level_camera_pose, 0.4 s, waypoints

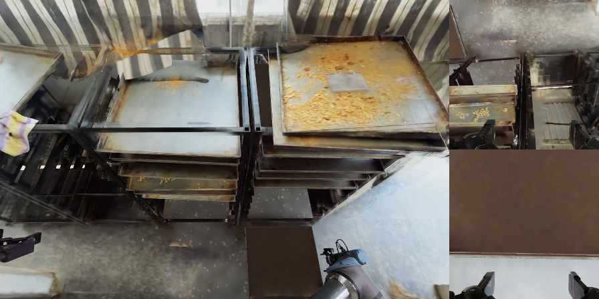R 612 1616 157, -30 96 0, -1 0 100, 88. L -484 567 115, 3 88 48, -100 -2 9, 88. Camera 1674, 0 85 53, 100 1 0
R653904289470596500499500600088 L379642279503588548400498509088

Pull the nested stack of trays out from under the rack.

R651915289468595500499500600088 L379668283505590542408487538088
